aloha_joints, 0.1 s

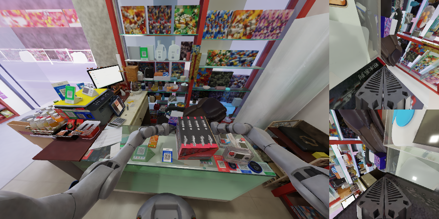R joints -36 -48 -17 -69 153 -21 -38, 663 -342 98, 64 35 -68, -73 1 -68, 0. L joints 30 6 19 -59 -126 27 29, 665 -77 96, 55 -70 -46, 64 0 77, 0. Base. Camera 62 23 743, 81 0 -58, 0 -100 1
[0.521, 0.113, 0.324, -1.023, -2.192, 0.479, 0.504, 0.00, -0.630, -0.841, -0.297, -1.210, 2.672, -0.369, -0.656, 0.00, 0.000, 0.000, 0.000]

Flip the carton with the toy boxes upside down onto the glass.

[0.526, 0.118, 0.324, -1.049, -2.184, 0.479, 0.497, 0.00, -0.663, -0.850, -0.278, -1.237, 2.661, -0.373, -0.601, 0.00, 0.000, 0.000, 0.000]
